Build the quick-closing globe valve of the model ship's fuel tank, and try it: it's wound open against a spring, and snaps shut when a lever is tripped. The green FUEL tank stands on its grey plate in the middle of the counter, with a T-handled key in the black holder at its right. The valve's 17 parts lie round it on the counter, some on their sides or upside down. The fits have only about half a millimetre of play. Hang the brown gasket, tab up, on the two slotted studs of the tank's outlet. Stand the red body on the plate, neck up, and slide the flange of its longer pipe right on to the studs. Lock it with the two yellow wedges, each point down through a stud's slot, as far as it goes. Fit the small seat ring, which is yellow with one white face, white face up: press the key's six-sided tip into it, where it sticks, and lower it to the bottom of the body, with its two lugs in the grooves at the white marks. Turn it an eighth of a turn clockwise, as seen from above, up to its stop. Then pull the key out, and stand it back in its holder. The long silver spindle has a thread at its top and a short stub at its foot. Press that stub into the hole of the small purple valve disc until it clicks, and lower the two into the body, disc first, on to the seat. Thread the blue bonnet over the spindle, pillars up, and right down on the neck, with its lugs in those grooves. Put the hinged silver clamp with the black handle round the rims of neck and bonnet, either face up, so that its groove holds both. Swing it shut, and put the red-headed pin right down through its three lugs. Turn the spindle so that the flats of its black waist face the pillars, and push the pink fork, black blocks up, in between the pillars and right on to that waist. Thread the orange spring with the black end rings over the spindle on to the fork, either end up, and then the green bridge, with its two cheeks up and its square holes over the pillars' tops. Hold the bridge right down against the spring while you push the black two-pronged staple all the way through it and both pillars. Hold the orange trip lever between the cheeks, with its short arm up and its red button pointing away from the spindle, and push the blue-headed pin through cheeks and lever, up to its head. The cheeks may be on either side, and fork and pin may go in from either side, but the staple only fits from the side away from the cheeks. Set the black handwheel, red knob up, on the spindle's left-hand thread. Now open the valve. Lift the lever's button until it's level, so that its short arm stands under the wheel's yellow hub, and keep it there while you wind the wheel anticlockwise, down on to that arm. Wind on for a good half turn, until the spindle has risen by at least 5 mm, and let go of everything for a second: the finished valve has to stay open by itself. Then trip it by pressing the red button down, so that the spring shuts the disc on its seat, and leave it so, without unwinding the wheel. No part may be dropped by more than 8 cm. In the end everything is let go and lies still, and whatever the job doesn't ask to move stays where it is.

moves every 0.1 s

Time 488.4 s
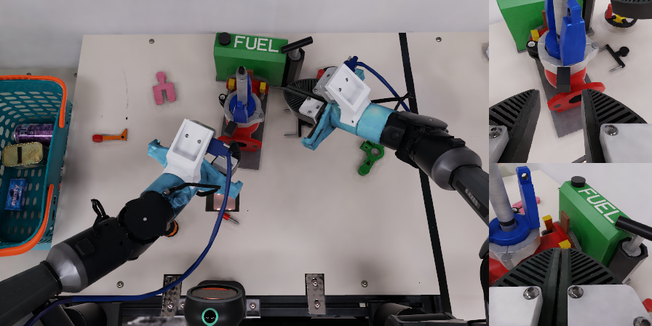C573 R514647327428542556559493580000 L483650304538560571588501452038

hold
R506487505504504500540 L499493495499500497514
R512475511508509500540 L497486490499500494514
R513472512509510500540 L497486489499501494508
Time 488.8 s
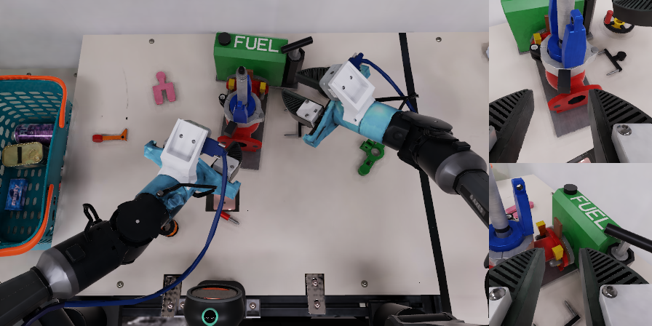C573 R516643329432539562563488577037 L482647303539558571589497454051

R516469513509513501540 L506491489496501491500
R519467512509514501540 L515496490492502488500
R516472510508512501535 L517499492491502488500
R518470508508513501519 L520497493490501486500
